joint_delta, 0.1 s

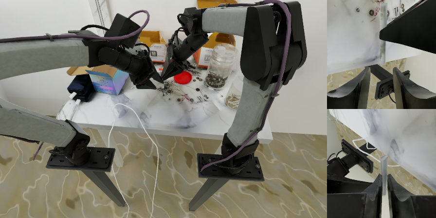R joints 22 102 81 -53 -38 21, 276 -10 147, -4 66 -75, 11 -75 -66, 7. L joints -38 67 49 -27 7 -60, 222 10 162, 47 -53 -71, 14 -75 65, 32. Camera -217 -28 571, 62 2 -78, 5 -100 2

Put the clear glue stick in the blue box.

R499500499505513507493 L486552478581487501499
